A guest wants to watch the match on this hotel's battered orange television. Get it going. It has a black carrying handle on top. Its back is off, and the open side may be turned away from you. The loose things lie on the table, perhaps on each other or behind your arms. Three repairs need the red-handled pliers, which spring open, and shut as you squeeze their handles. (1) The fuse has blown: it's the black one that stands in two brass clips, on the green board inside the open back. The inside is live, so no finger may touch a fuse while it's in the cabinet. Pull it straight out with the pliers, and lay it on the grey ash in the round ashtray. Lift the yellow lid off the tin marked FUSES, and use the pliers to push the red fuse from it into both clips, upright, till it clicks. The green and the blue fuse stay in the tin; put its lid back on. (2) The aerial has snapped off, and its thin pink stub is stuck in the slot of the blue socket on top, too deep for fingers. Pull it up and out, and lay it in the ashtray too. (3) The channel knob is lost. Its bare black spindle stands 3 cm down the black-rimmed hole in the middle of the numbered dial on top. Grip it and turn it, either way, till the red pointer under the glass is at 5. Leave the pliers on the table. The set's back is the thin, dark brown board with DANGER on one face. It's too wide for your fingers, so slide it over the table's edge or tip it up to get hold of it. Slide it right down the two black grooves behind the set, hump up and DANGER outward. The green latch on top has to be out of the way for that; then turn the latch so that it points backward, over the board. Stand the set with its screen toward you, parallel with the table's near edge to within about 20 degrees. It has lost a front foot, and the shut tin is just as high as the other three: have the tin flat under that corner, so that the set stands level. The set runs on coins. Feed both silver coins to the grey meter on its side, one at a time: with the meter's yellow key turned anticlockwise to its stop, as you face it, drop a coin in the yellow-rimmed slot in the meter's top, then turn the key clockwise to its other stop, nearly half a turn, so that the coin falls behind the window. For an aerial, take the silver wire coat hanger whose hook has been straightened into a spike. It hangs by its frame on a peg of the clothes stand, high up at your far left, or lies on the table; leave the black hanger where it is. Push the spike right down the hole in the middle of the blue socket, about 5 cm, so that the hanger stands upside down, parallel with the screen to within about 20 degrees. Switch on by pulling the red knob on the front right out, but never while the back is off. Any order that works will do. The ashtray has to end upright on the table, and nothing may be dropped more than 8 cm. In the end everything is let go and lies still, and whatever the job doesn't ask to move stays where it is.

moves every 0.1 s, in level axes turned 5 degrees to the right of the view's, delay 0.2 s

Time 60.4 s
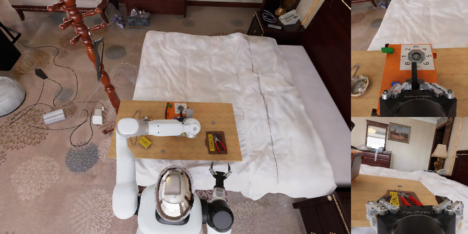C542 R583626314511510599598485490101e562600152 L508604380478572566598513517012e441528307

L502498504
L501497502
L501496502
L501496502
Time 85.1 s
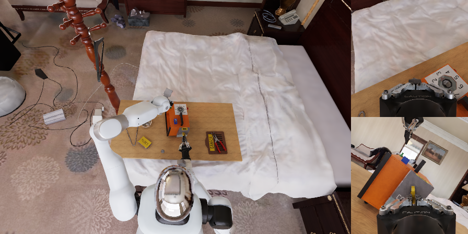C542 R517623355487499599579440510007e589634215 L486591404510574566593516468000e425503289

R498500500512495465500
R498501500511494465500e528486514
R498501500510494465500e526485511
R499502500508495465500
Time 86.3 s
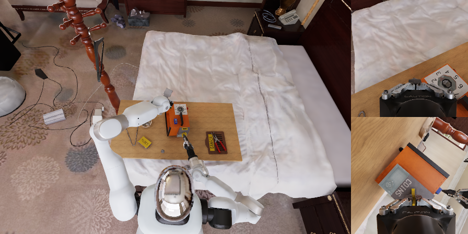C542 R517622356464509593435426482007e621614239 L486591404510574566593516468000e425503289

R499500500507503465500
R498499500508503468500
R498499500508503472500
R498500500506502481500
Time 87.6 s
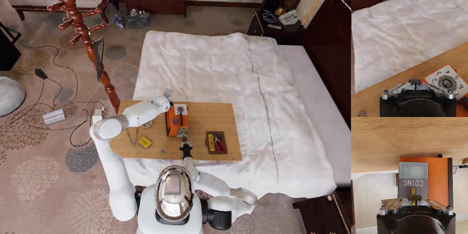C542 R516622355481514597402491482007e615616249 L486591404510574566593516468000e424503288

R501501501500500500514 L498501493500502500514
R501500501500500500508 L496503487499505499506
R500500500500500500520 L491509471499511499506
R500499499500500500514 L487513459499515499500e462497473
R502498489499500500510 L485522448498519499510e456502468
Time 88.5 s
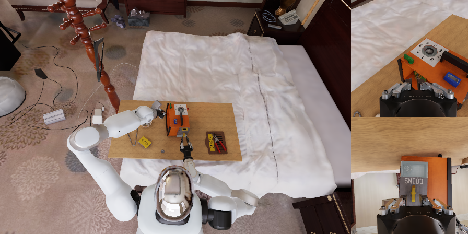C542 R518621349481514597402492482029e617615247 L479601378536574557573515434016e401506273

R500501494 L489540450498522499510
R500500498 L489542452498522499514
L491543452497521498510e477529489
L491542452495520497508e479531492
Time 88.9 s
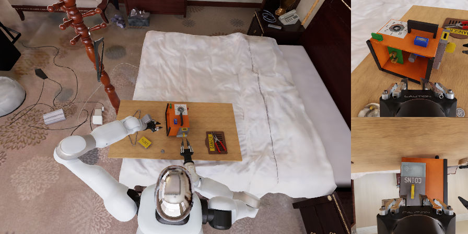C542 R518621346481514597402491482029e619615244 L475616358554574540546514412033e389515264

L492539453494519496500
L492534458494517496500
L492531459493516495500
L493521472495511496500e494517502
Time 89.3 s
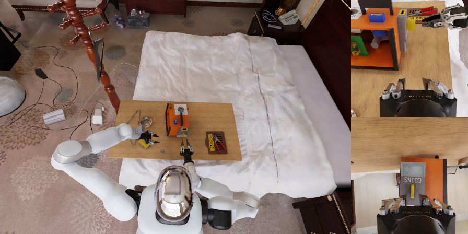C542 R518621345481514597402491482029e619615244 L473632337566573517518506402041e383524263

L494514484497505498500e495514500
L499504494
hold
hold
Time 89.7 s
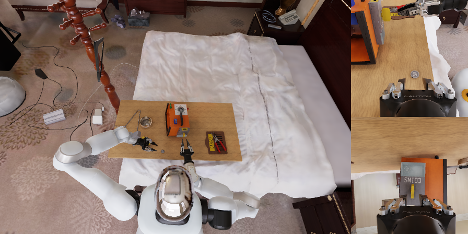C542 R518621345481514597402491482029e619615244 L471638329571571505507500400041e382529263

hold
L503502500
L506504500
L514510500
L518512500
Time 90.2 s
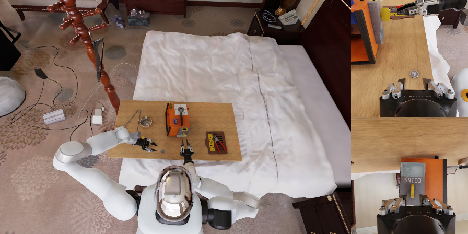C542 R518621345481514597402491482029e619615244 L472639329570571505507500400041e382529265

L515509497
L511508498
L510509499
L510509499
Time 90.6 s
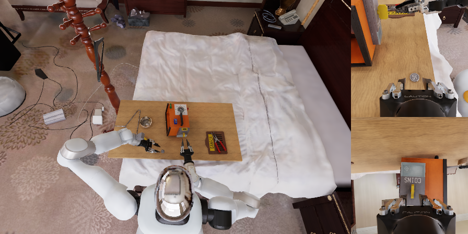C542 R518621345481515597402491482029e619615244 L477644329570571506507501400041e385530269

L508507500
L504503501
L503504501
L503505501
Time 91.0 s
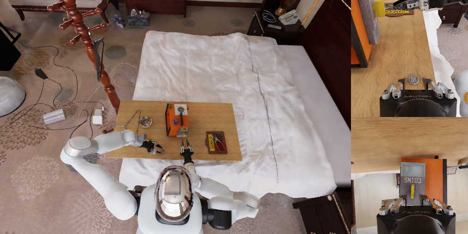C542 R518621345481515597402491482029e619615244 L480647329570571505507500400041e386531272

L503507500e500507503
L503506501e500508503
L502505501
L500502501500500500460
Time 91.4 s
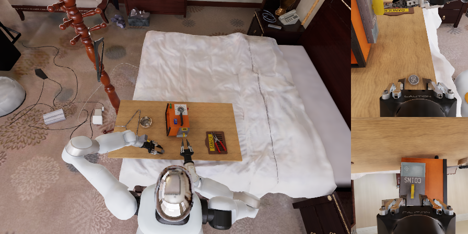C542 R518621345481515597402491482029e619615244 L481649329571571505507500400041e387533273

L500501501500500500460
L500501501500500500472
L500501500500500500476
L500501500500500500476
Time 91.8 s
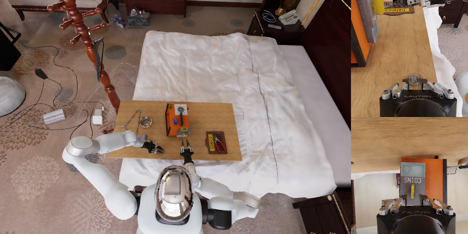C542 R518621345481515597402491482029e619615244 L482649329571570505507500400025e386533273

L500501500500500500476
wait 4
L500495500
L500489500
L504476502503503504490
L508467505507506508490
L516464509513512513490
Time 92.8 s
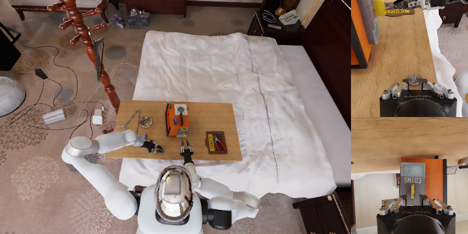C542 R518621345481515597402491482029e619615244 L481646330569572505506502400025e388530273

L520468512517515517490e520468508
L524469513518517519490e526467511
L525469512517516519490
L525469512516516520490
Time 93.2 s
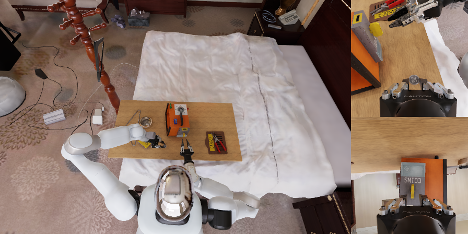C542 R518621345481515597402491482029e619615244 L487633335551586511484522404025e395517275

L523471512516517520490
L523472513516517520490
L523473513516516521490
L523473513516517521490e550471504
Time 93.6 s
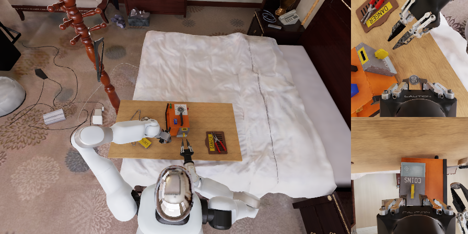C542 R518621345481515597402491482029e619615244 L495622342527593524455534418025e413502279

L523474513516517520490e548476502
L524476515516516520490
L523477515516516520490
L522478515516516520490e546489499
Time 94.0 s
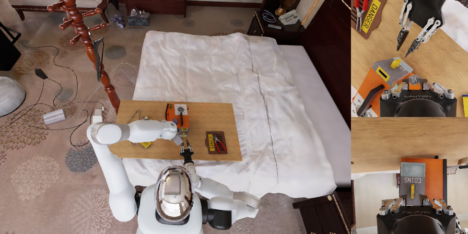C542 R518621345481515597402491482029e619615244 L504612348506591542426533441025e434491281

L521479516516516520490e540495502
L524484514516516519490
L522485514516516520490
L516495512514513516490e506527530
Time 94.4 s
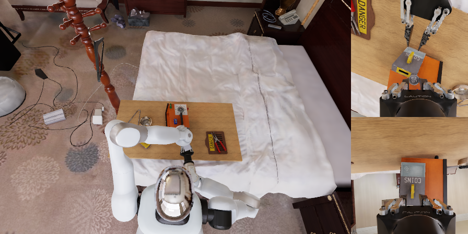C542 R518621345481515597402491482029e619615244 L513603355494578563407519468025e451489282

L514508508510509510490e496537537
L505515501503504505490
L502515497
L499505499e494511509
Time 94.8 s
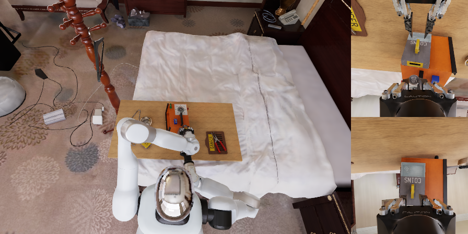C542 R518621345481515597402491482029e619615244 L518604360491565575402505483025e456496290

L499502500e493509507
hold
hold
hold
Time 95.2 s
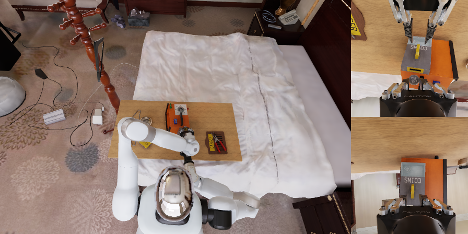C542 R518621345481515597402491482029e619615244 L518605360491565575402506483025e455500293

hold
L499504499
L499508498501500501490
L499509498e496517512
L499509498e490521515
L500510498
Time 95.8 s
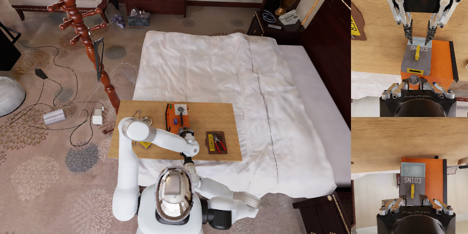C542 R518621345481515597402491482029e619615244 L518607360490564576401504483025e455502295

L500506498
L499505501e491516510
L499506502e489521512
L499507499
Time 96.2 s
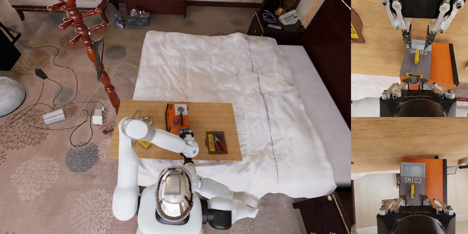C542 R518621345481515597402491482029e619615244 L518609360490564576401505484025e452507298

L498506500
L499501501
hold
hold
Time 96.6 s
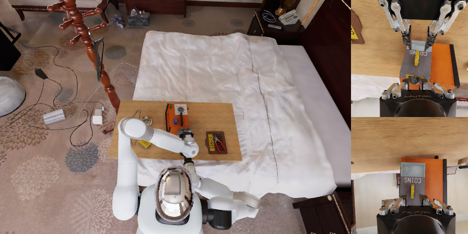C542 R518621345481515597402491482029e619615244 L518610360490565576402505483025e450511301

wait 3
L499501500500500500514
L499501500500500500512
L499501500500500500509
L497501499
L497501499
L497501499
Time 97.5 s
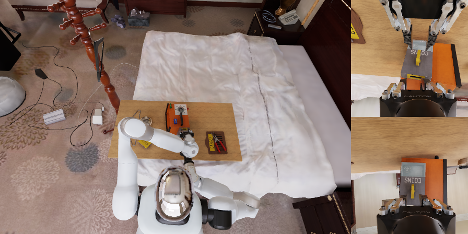C542 R518621345481515597402491482029e619615244 L518610360491564576401506484034e450511300

L497501499
L497501499
L498501499
L499497496
L499493493
L495487484499498499500
L490483478498497498500e481496495
L472495477495494496510e465503496
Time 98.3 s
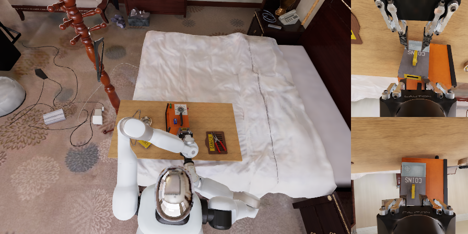C542 R518621345481515597402491482029e619615244 L515608357488565575402504480035e446510299

L456510479492490494510
L447519481490487494515
L447521485491487494510
L447523489491487494514
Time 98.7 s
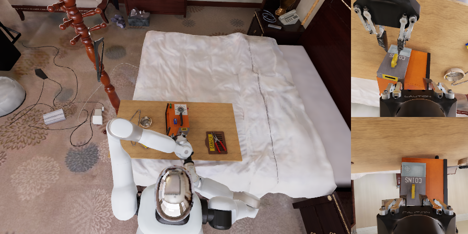C542 R518621345481515597402491482029e619615244 L498610348482574565406507466047e431512297

L448525492490486493509
L447526496489485493514e457512482
L447526499489485493510e461512480
L446524505490483493514
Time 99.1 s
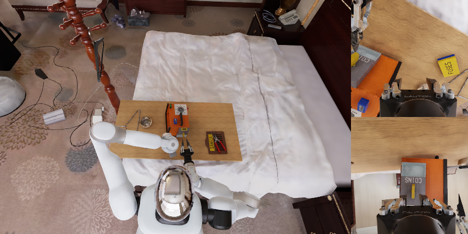C542 R518621345481515597402491482029e619615244 L474622343477585547417508445063e412519291

L446525506489482493510
L449522506489482493506
L452519507490482493500
L467511507493487495500
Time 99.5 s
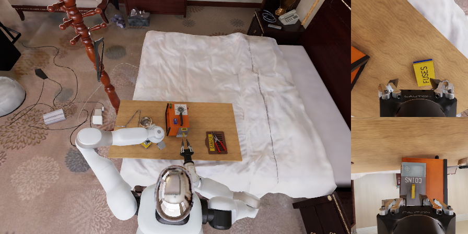C542 R518621345481515597402491482029e619615244 L452632342476594525433503426077e398525283

L479505506496491497500
L493501505499496498500e500496498
L498499505e502494500
L501498505
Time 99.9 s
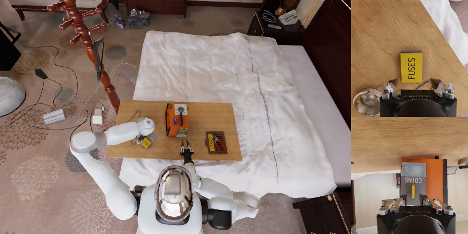C542 R518621345481515597402491482029e619615244 L442636343478597514444500417077e393529280

L502498505
L502498504
L502498504
L503498505
L503498505
L502498504
L502498504
L502498505
L502498505
L502498504
R499501503 L502498504
R498501506500500501500 L502498504
R496502515500501503494 L502498504
R496503521500502504494 L502498504
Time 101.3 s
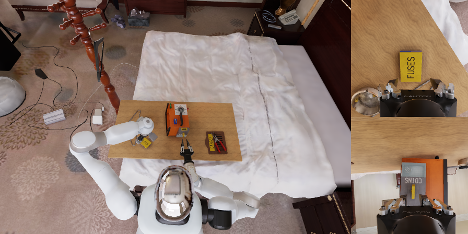C542 R518621346481515597402490482029e618615245 L441636343478597514445499417077e393528280

R497503521500501502494 L502498504
R497503519 L502499503
R499501512500500500488 L501499502
R500500504500500500488 L501499502
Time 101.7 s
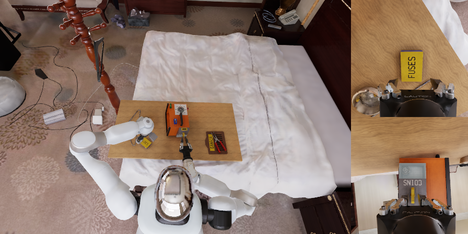C542 R516623353481514597402487483023e616617247 L442636343479597514445500417077e393528280

R500499501500500500490 L501499502
R500499501500500500492 L501499502
R500499501500500500494 L501499502
R500499501500500500495 L501499502
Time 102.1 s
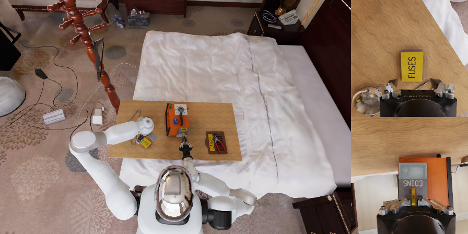C542 R516623354481515597402487483007e615617248 L442636343479597514445500417077e393528280

R500499501500500500495
R500499501500501500495
R500499501499500504504
R501500501498499508500
R502500500496499517500
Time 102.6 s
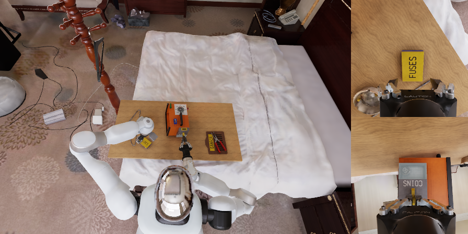C542 R516623354480515597403484483007e615617248 L442636344479597515445501417077e393528280

R501499500494498526500
R502499500494497531500
R502499500494497534500e506502472
R503499500495498535500e499507469
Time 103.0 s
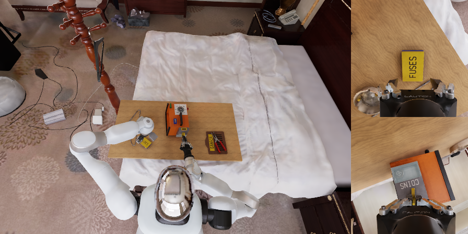C542 R515623354471515595415450482007e617617242 L442636344479597515445501417077e393528280

R503500500496500535500
R503499501496501535500
R503500501496501535500
R504500501496503535500e463528458
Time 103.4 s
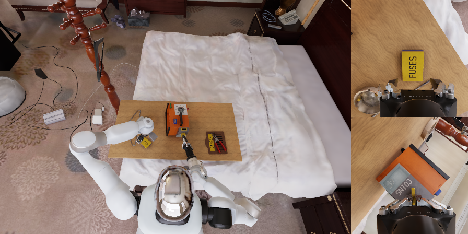C542 R515622354463504593454412486007e615620230 L442636344479597515445501417077e393528280

R504500501496505536500e451532454
R506500501494507537500
R505500501494507535500
R504500501493507534500
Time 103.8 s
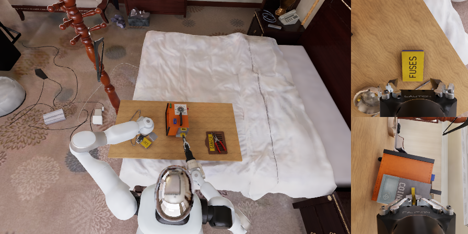C542 R515622354469492595506400494007e600629216 L442636344479597515445501417077e393528280

R503500501492506534500e452513474
R503500501491506534500e455509478
R504501501494504520500e482504493 Le500500500
R502499500498501505500e506500506 Le500500500
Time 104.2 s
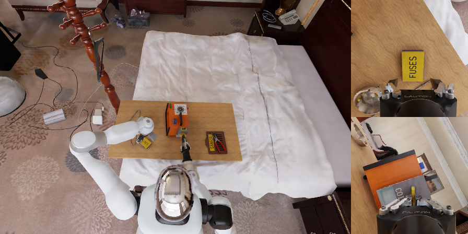C542 R516623354482492598555417503007e585634208 L442636344479597515445501417077e393528280

R502499500495503514500
R501499500496503514500e494502501 Le500500500
R500499500494502520500e490502498
R500499500495501514500e498501502 Le500500500
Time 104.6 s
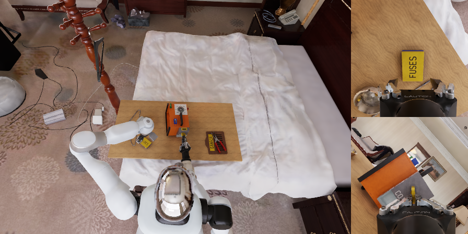C542 R517623355486495599569428506007e580635207 L442636344479597515445501417077e393528280

R500499499493502519500
R500499499490502526500
R500499499494501516500e498501501 Le500500500
R500499499495500515500e506500506
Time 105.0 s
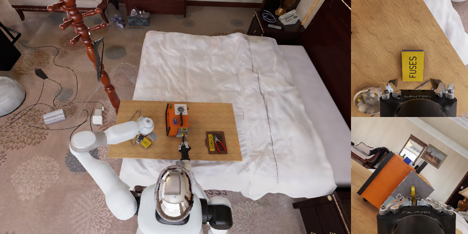C542 R517623355489503599588455511007e576636206 L442636344479597515445501417077e393528280

R500499500495500515500
R500499500496501511500
R501499500498500505500e506500505
Re510500507
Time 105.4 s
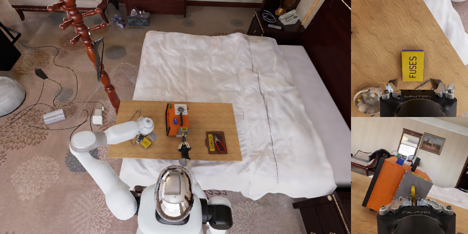C542 R516623355488507599595473513007e575636206 L442636344479597515445501417077e393528280

hold
hold
hold
L501503499
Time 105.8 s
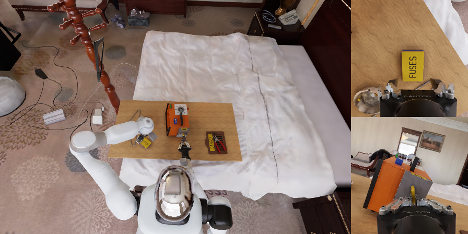C542 R517623355488508599596474514008e576636207 L442636344479597515445501417077e394528280

L503506498
L506512497
L507515496
L507515495e507499507
L504509496e506496505
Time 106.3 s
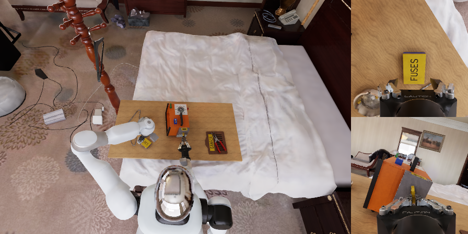C542 R517623355488508599596474514008e576636207 L444640344479597515445501417077e395529281

L500508496
L499508498
L499509497
L499508499
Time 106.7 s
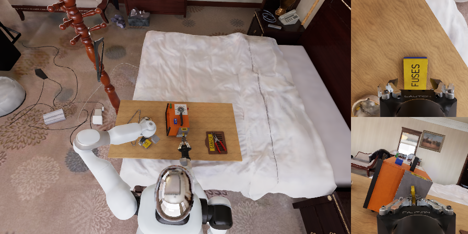C542 R517623355488508599596474514007e576636207 L445643343479597515444501417077e396529283

L499509499
L499509499
L499506499
L498502499499501500460
